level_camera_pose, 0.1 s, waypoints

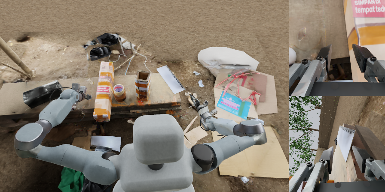R 384 1127 752, -36 11 93, 29 96 0, 39. L -457 1037 692, 5 84 54, 100 -2 -5, 38. Camera 1186, -1 83 56, 100 2 0
R596782438464511593529596500039 L386759423505584554600498495038

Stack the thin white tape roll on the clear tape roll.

R596783439463512592529596499040 L381760422504584554600498496039
